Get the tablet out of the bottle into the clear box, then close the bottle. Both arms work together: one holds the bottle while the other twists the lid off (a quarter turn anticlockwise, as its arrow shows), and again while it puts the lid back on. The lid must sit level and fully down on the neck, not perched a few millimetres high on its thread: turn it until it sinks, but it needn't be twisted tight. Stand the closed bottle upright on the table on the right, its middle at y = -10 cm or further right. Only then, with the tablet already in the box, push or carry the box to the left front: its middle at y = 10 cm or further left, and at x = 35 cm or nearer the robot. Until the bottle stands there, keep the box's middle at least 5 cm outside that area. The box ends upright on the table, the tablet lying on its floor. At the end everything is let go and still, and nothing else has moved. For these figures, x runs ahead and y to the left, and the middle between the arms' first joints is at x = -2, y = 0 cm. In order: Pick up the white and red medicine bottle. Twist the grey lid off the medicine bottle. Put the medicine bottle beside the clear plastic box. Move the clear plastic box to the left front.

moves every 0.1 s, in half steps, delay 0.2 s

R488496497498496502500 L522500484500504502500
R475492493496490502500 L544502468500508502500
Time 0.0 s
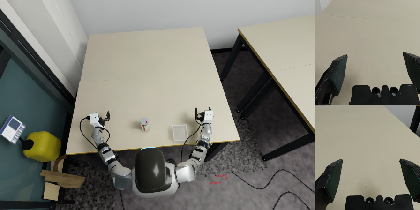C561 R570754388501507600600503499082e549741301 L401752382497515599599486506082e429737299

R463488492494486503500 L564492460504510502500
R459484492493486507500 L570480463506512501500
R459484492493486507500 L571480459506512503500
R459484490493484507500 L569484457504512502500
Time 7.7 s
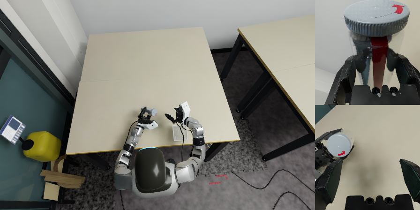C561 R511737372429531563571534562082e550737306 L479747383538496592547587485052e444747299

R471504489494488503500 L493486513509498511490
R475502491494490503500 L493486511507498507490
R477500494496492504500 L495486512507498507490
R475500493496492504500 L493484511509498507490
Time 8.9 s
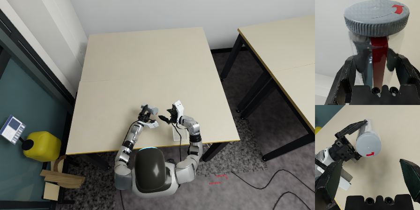C561 R502736369421533552562540568082e547736310 L480746386540494591533594492052e444744303

R492500497 L491488505
R494502497 L493492505
L496496504
hold
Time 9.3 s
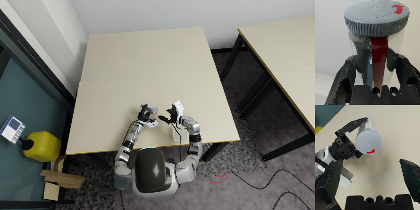C561 R501737369421533551561541568082e547736310 L480744386540493592533594493052e444743303

hold
hold
R487504509
R476508518
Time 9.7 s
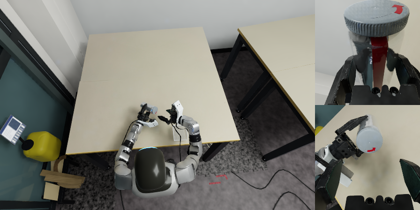C561 R501737369420533551561541568082e546736310 L479744387539492592534594494052e444743303

R465514527500502500490
R469518531500504498490
R471518527500504498494
R477514524
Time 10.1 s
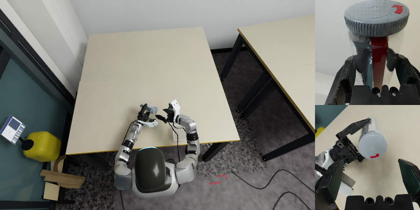C561 R494738371419531550559543569073e543736312 L479744387539492592534594494052e444743303

R482512520
R486510519
R488508515
R491506511
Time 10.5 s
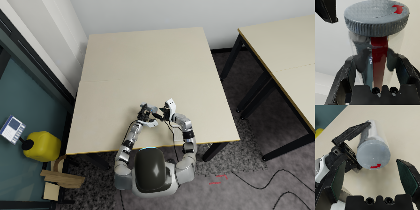C561 R490740375420532551560542568072e539736314 L479744387539492592534594494052e444743303

R491504511
R489504511
R487504511
R493504509502500498460
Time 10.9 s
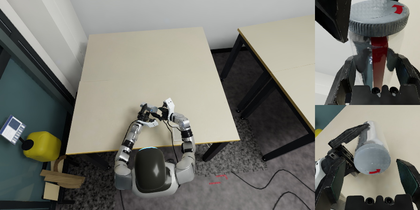C561 R489741376420532551560542568072e538735315 L479744387539492592534594494052e444743303

R499502506502500498460
R502500504502500498460
R500498502502500498460
R500498502502500498460
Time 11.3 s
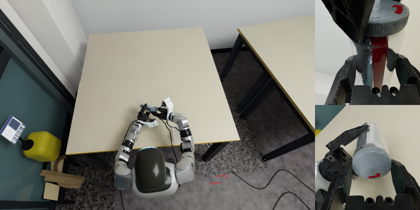C561 R487742377420532551560542568051e537735315 L479744387539492592533594494052e444743303

R502498502502500498460
hold
hold
hold
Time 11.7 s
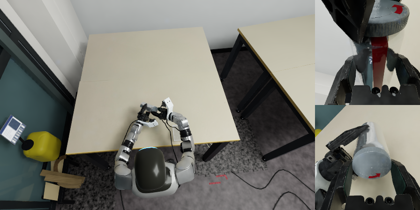C561 R487742377420532551560542568051e537735315 L479744387539492592534594494052e444743303

hold
R500498500517494490490
R500498500532488479490
R500498500565476459490
R500500500586468445490
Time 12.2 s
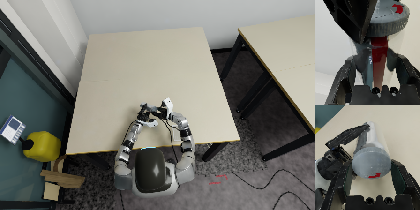C561 R487742377420532551560533573051e538735315 L479743387539491592534594495052e444743303

R498500500601462434490
R498500500605460435490
R496500500605460435490
R498500500603460434490
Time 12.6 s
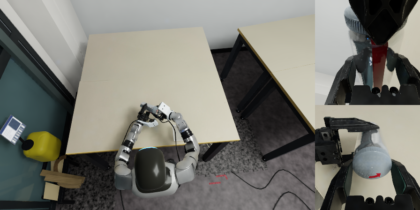C561 R488741378421533551542469585051e543733314 L479744387539492592533594494052e444743303

R498500500584468446490
R498498500562476460490
R504496496534488479490
R511494493515496494490
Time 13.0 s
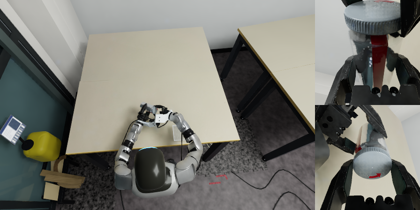C561 R488741378421533551505420560051e546731314 L479744387539492592533594494052e444743303

R524486486
R534480479
R543460474
R547438475499502506490
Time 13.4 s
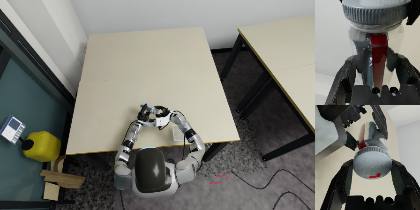C561 R491741376421534551499416554051e550729312 L479744387540492591533594494052e444743303

R547414475499502506490
R545402475499502508490
R545398475499504508490
R545396475499504508490
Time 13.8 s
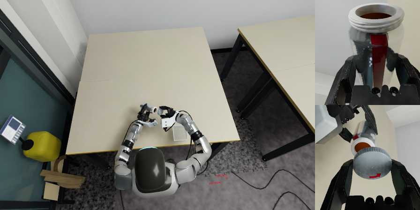C561 R499729371421534550498416554051e557725309 L479744387539492592533594494052e444743303

R538408480499502508490
R534422483499502508490
R523452492497504508490
R514474499497504506490
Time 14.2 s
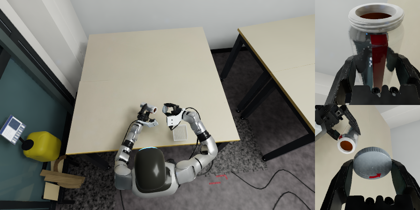C561 R505714366420533550499416554051e561719307 L479744387539492592533594494052e444743303

R510488505499504506490
R510492505499504506490
R511492507499504506490
R511494507499504506490
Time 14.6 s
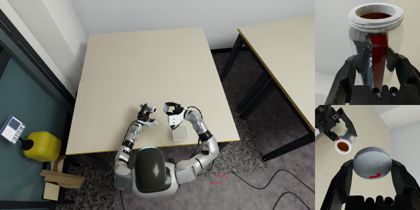C561 R505712366420533550499416554051e562718306 L479744387539492592533594494052e444743303

R508496505
R504498502
hold
hold
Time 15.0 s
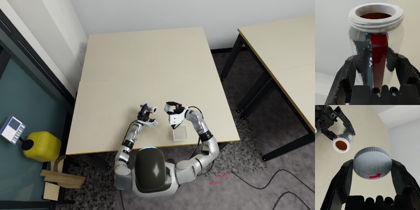C561 R507711366420532551501416554051e562718306 L479744387539492592533594494052e444743303

hold
hold
L515502494499506508490
L529506489498510516490
L550512483497518526490
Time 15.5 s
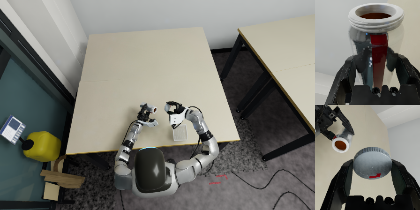C561 R507711367420531551502416554051e562718306 L480744386540492591533594494052e444743303

L560514480497522532490
L569514477496526536490
L569516475496526538490
L569518475496526540490
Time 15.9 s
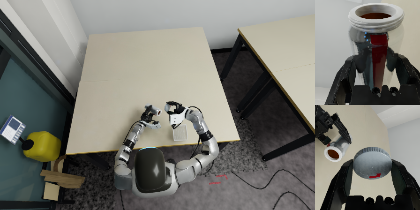C561 R507711367420531551502416554051e562718306 L490746383552502586516598488052e444742304

L569518475494526540490
L569520475494526538490
L567520475494526538490
L565524477494526538490
